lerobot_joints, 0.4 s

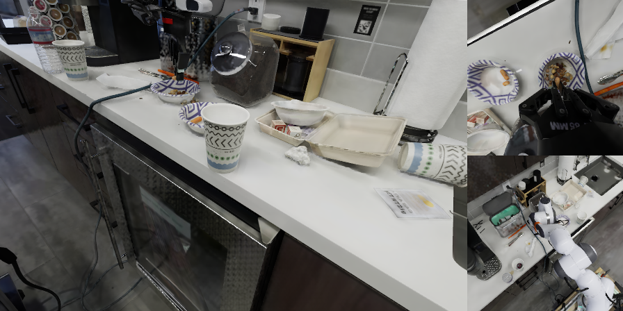R joints 21 33 -38 -97 26 124 -4, 662 -124 79, 2 3 -100, 39 92 3, 13. Camera 200 -692 299, 67 49 -56, 64 -77 9
{"j1.pos": 20.9, "j2.pos": 32.8, "j3.pos": -37.9, "j4.pos": -97.1, "j5.pos": 25.7, "j6.pos": 123.6, "j7.pos": -4.3, "grip.pos": 14}

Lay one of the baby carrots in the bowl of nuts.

{"j1.pos": 20.9, "j2.pos": 36.8, "j3.pos": -34.8, "j4.pos": -96.2, "j5.pos": 25.0, "j6.pos": 126.1, "j7.pos": -6.4, "grip.pos": 0}
